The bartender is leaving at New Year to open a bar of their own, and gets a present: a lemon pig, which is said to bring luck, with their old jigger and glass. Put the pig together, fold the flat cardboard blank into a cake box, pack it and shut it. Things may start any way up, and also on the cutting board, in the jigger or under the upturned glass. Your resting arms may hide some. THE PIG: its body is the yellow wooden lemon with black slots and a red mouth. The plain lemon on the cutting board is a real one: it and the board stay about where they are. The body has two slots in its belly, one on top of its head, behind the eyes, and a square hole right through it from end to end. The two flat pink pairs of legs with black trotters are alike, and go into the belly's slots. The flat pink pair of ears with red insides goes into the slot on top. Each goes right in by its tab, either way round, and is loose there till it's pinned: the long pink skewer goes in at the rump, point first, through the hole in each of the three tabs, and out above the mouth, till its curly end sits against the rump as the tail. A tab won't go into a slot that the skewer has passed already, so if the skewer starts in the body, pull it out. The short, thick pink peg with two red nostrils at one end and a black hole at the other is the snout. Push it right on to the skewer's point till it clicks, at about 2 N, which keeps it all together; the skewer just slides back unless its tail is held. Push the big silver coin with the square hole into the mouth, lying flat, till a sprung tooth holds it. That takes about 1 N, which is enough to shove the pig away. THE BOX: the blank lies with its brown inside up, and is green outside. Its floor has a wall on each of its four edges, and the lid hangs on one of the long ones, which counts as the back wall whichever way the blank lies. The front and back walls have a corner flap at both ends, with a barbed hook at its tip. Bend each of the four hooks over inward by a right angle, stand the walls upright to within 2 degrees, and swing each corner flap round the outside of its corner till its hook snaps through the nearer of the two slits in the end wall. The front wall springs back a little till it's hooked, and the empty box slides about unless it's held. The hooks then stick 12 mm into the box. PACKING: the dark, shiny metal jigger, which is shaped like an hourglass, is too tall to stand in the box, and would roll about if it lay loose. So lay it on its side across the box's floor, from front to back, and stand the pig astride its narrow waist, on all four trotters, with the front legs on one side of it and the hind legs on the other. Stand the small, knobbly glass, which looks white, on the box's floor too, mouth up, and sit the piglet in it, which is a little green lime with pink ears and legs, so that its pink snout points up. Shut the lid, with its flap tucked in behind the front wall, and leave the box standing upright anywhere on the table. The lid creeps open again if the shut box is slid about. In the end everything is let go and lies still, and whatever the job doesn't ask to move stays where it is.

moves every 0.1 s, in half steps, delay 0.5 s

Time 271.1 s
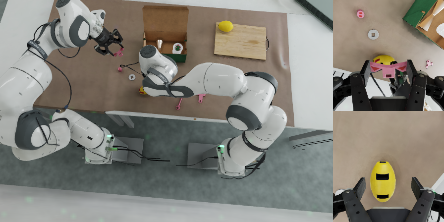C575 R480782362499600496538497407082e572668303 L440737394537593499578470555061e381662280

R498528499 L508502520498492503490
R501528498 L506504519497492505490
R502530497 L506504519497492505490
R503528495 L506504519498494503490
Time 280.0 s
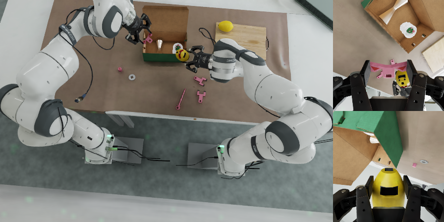C575 R525753395424545546469538413056e603658278 L479726404539592508564467570061e396659294

R548440494517510528490 L597494520
R553436497517510531490 L607492520
R546444493516508526490 L589494519
R549444492515510527490 L592494522
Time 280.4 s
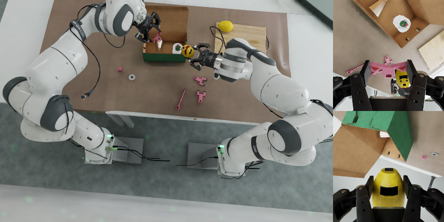C575 R531749399421533552460537416056e605658277 L490725405539592507564467570061e400659299

R549440495516510530490 L594494523
R551438496517512531490 L598494523
R544446492516510526490 L585496521499496504490
R530460484512506518490 L579498520501496506490
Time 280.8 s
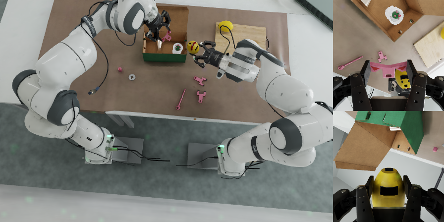C575 R537744402421522557452535420056e607658276 L502724406540591507563467570061e405660304

R516468480509504511490 L569500520501496506490
R509472477507502507490 L562498518499496504490
R506474477508502506490 L556498517499496504490
R506474477508500506490 L549500517498496506490
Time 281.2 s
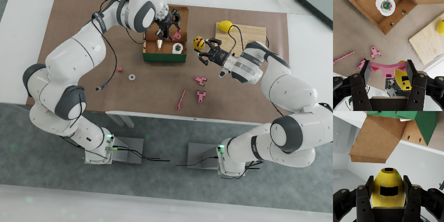C575 R543739405422509561444532424056e608658276 L514723407541591506563467570061e410661310

R506474477508500506490 L541502514498496506490
R507476478507502505490 L538502512498496506490
R506480480 L535502509498496506490
R503484485 L533502508497496508490
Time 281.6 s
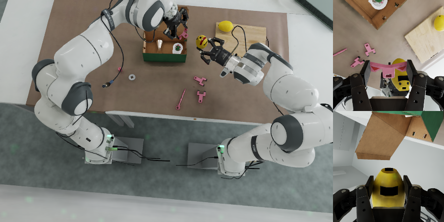C575 R545738406422505563441531425056e609658276 L522722408541591507563466570061e415663314

R500490490 L532502507497496508490
L526502508497496508490
R498504503 L520504506498496506490
R498508506 L515504506498496506490
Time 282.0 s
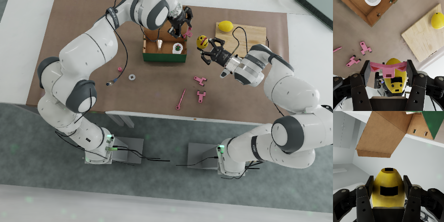C575 R546737405423502563440532426056e609658275 L527722410542591507563466570061e418664317

R498508506 L511506505498496506490
R500508507 L512504503498496506490
R500508507 L512504503498496506490
R500508507 L512504503498496506490
